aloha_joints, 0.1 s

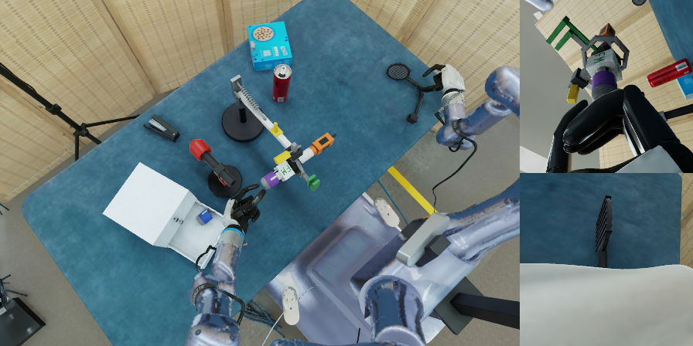R joints 35 -87 -16 -77 4 83 -334, 336 -569 43, 83 19 -53, 33 -92 19, 37, tips -25 91 117, -43 119 139, -31 76 72, -48 78 65, -63 79 55. L joints -59 -67 11 -87 99 33 221, 388 136 149, 25 -93 28, 58 -9 -81, 46, tips 12 90 121, 31 126 141, 29 79 84, 44 75 72, 59 76 62. Camera 242 261 920, 22 -19 -96, -65 -76 0
[-1.029, -1.169, 0.199, -1.524, 1.731, 0.579, 3.852, 0.44, 0.012, 0.090, 0.121, 0.031, 0.126, 0.141, 0.029, 0.079, 0.084, 0.044, 0.075, 0.072, 0.059, 0.076, 0.062, 0.615, -1.517, -0.280, -1.343, 0.067, 1.452, -5.822, 0.35, -0.025, 0.091, 0.117, -0.043, 0.119, 0.139, -0.031, 0.076, 0.072, -0.048, 0.078, 0.065, -0.063, 0.079, 0.055]

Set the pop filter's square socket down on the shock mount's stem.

[-1.029, -1.169, 0.200, -1.524, 1.731, 0.579, 3.852, 0.51, 0.012, 0.091, 0.120, 0.031, 0.126, 0.141, 0.028, 0.079, 0.084, 0.044, 0.075, 0.072, 0.059, 0.076, 0.062, 0.610, -1.573, -0.278, -1.240, 0.080, 1.404, -5.834, 0.32, -0.026, 0.091, 0.117, -0.043, 0.119, 0.139, -0.030, 0.076, 0.072, -0.048, 0.078, 0.065, -0.063, 0.079, 0.055]
